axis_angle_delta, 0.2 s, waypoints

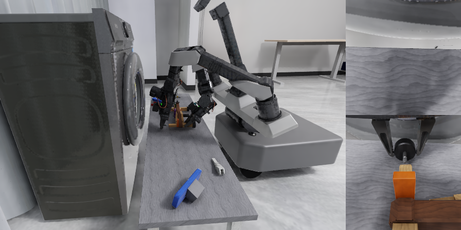R 257 85 328, 70 -11 -70, -8 -99 8, 19. L 391 76 326, 26 -10 -96, -6 -99 9, 33. Camera 451 1023 770, -12 -92 -37, -99 13 -1

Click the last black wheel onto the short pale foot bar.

right position: 0.1 0.2 0.2; rotation: 0.69 -0.58 -0.43 0.3; gripper: 0.0
left position: 0.0 -0.2 -0.2; rotation: 0.02 0.73 -0.68 1.4; gripper: 0.0
